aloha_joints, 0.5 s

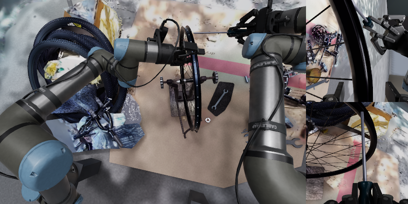R joints -87 -133 -54 -63 134 -102, 834 -293 613, 21 72 -66, 87 18 47, 24. L joints -107 -129 -78 -9 40 -61, 683 -177 644, 30 -89 -35, 10 -34 94, 62. Camera 350 -158 1227, 19 18 -97, 25 -96 -13
[-1.872, -2.249, -1.354, -0.151, 0.694, -1.069, 0.71, -1.522, -2.324, -0.948, -1.105, 2.334, -1.785, 0.28]

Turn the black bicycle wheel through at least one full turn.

[-2.008, -2.152, -1.615, 0.138, 0.905, -0.828, 0.71, -1.522, -2.325, -0.946, -1.106, 2.334, -1.785, 0.00]
